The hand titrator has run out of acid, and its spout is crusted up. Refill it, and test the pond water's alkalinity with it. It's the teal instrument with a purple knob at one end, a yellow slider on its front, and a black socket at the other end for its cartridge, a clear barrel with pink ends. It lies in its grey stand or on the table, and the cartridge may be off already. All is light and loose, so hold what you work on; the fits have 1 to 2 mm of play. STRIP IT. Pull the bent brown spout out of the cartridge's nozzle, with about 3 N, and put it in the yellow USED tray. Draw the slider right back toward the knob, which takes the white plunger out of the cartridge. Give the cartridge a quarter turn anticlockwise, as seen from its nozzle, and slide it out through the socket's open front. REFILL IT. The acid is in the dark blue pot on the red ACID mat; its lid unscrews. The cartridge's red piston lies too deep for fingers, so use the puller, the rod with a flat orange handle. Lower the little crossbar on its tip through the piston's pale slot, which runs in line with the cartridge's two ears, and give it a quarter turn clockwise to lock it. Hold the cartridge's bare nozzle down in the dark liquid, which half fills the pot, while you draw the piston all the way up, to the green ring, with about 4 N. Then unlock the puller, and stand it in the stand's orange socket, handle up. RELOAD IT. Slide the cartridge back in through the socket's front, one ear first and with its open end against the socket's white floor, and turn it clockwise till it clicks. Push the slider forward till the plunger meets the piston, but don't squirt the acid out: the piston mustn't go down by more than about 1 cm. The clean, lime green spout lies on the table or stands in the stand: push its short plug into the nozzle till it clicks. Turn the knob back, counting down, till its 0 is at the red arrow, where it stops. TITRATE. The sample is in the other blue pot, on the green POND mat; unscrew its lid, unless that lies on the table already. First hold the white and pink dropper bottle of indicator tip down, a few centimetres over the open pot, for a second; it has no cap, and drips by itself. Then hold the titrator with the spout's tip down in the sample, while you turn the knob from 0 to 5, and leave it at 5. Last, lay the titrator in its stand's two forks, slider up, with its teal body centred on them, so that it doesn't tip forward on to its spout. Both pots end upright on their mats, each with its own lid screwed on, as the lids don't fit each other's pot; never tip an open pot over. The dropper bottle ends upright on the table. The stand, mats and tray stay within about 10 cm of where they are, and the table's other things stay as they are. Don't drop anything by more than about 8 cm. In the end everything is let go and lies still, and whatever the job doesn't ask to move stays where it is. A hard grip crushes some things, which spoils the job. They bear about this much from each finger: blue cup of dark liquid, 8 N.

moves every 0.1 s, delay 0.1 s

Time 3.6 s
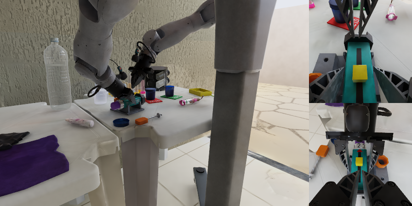C516 R477542456462579452422501563004e571458497 L476559453545572553577499437040e479469363

L500500500500500500460
L500500500500500500460
L500500500501500500460
R498508495
R495516490
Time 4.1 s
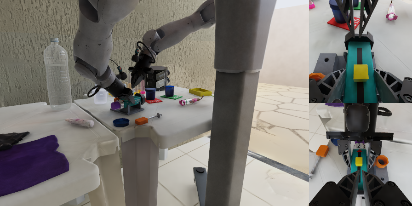C516 R476543456461579452422500563004e570459496 L476559453545572554577499436040e479469363

R496518488
R497517491
R494511490495500505500
R491507487489501509500
R491505487488501509500
